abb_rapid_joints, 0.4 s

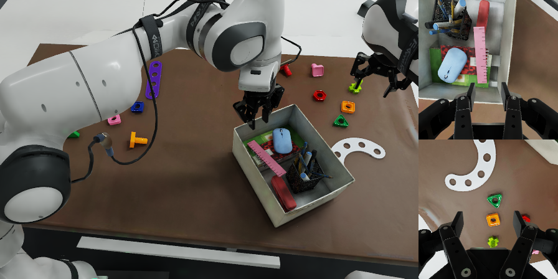R joints -17 -5 15 -109 -1 103 -156, 532 -425 255, -3 -6 -100, 41 91 -7, 70. L joints -34 25 -23 -74 -2 96 94, 421 -120 230, -18 -11 -98, -56 83 1, 41. Camera -8 -38 847, 51 6 -86, 9 -100 -2
T_ROB_R: MoveAbsJ [-17.1,-4.8,14.7,-109.1,-1.4,103.2,-156.4], vmax, fine, tool0;
T_ROB_R: g_MoveTo 70.3;
T_ROB_L: MoveAbsJ [-33.6,25.5,-23.2,-74.1,-2.2,96.4,94.0], vmax, fine, tool0;
T_ROB_L: g_MoveTo 40.8;

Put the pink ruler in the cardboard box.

T_ROB_R: g_MoveTo 70.0;
T_ROB_L: MoveAbsJ [-27.8,9.3,-23.6,-95.2,-9.7,101.3,100.0], vmax, fine, tool0;
T_ROB_L: g_MoveTo 41.4;
